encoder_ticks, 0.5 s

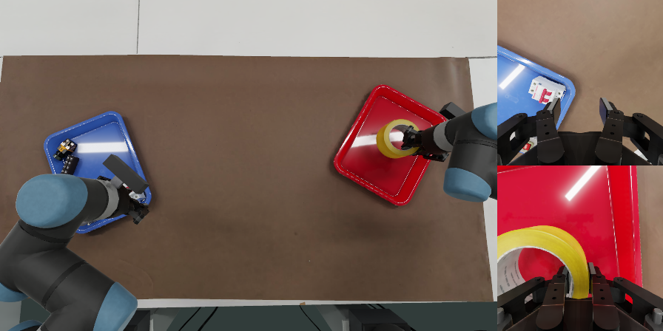R joints -200 -66 103 -127 -90 21, 596 -486 80, 0 0 -100, -65 -76 0, 19. L joints -213 -92 114 -111 -90 8, 448 282 206, 0 0 -100, -65 -76 0, 48. Camera 445 -2 876, 13 0 -99, -1 -100 0
-227,1293,3219,607,1023,2285,19,-376,997,3343,781,1026,2135,48

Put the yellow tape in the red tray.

-233,1303,3230,586,1023,2278,0,-376,997,3343,781,1026,2135,48
